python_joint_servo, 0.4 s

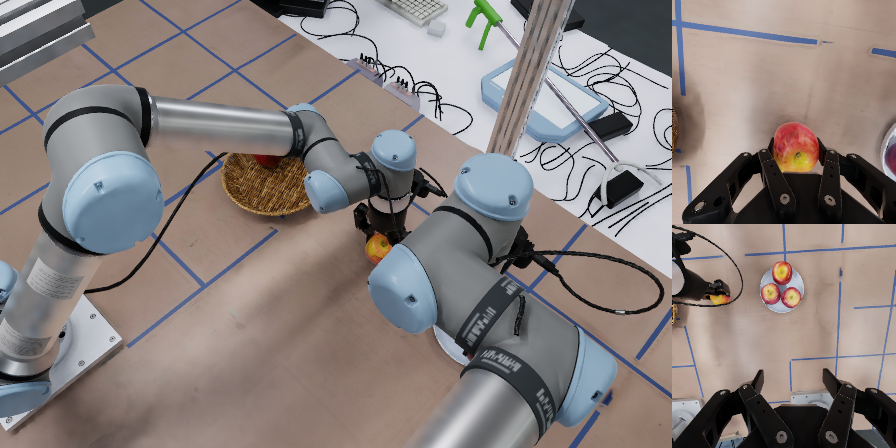R joints 91 -94 96 -90 -92 4, 444 -234 324, -5 -2 -100, -4 -100 2, 88. L joints -108 -129 -81 -59 89 -27, 628 23 43, 0 -1 -100, 15 -99 1, 64. Camera 96 -366 1087, 40 40 -83, 71 -71 0
right.servo_j([1.597, -1.641, 1.680, -1.571, -1.603, 0.072])
right.gripper.move(0.088)
left.servo_j([-1.892, -2.253, -1.419, -1.028, 1.562, -0.474])
left.gripper.move(0.064)

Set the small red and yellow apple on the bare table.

left.servo_j([-1.894, -2.258, -1.421, -1.021, 1.564, -0.474])
left.gripper.move(0.023)
